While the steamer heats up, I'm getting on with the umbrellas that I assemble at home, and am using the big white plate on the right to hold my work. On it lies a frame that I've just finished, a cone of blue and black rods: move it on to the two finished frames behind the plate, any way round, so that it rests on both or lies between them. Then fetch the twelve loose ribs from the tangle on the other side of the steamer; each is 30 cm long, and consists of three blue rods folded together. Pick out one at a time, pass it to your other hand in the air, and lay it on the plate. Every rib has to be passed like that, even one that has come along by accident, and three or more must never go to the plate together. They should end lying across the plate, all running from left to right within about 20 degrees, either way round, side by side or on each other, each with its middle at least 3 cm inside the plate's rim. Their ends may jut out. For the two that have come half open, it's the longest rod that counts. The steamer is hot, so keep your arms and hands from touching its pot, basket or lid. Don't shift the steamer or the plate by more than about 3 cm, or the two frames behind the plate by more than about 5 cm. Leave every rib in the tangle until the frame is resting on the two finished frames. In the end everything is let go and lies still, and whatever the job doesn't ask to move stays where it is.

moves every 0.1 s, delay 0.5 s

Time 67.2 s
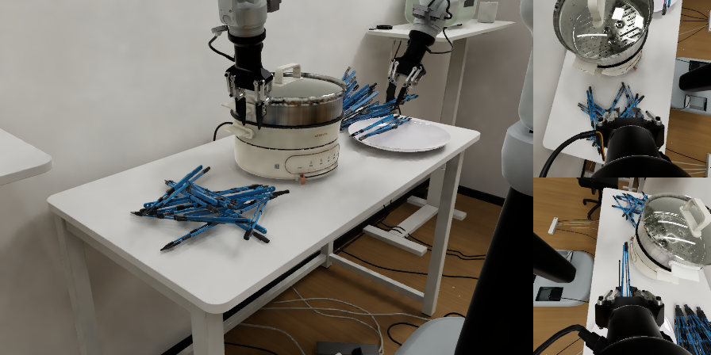C524 R588585560461589475426486566024e683458574 L495577481503598521587508451035e528440411

R511515526500501499490 L468520480499494498500
R511515527 L468519479499495498500e490527495
R510515526 L467519479499495498500e490528495
R510515526500501499490 L467519480499494499500
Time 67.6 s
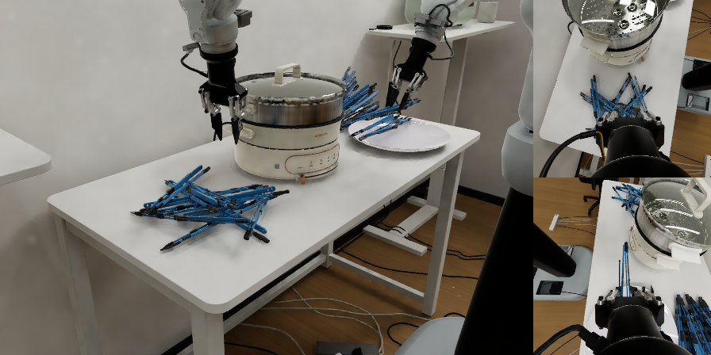C524 R593591569462589474426488567024e684462575 L484584477504598521589506455035e524448411

R510515526e497514503 L467519480499494499500
R510516526499501499490e497516503 L468519479499495498500
R509516523 L468518480498495499500
R507512516 L478512485498496500500
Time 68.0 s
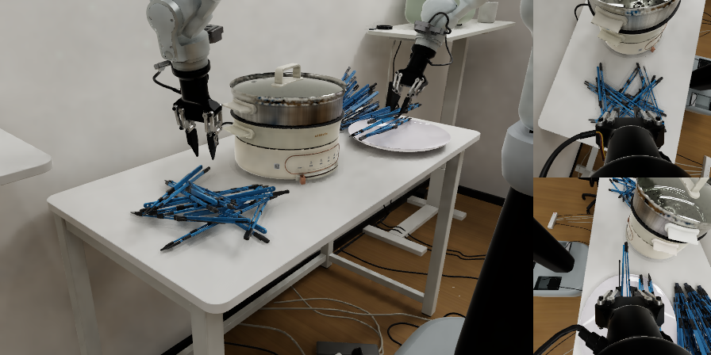C524 R596596578462589474427488567024e684466576 L474589472506598520591503459035e521456412

R505512510 L483510490
R504513509 L485510491499498499500
R506514509 L484511489499497499500
R504512507 L486508491
